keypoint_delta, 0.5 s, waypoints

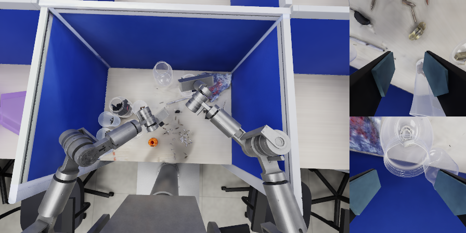R 85 763 294, -10 86 50, -98 0 -20, 81. L -106 882 106, -5 96 28, -78 14 -61, 41. Camera 982, 0 99 12, 100 0 0

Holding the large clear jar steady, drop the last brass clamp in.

R500500500504500501495500499 L503520488487487539505508475
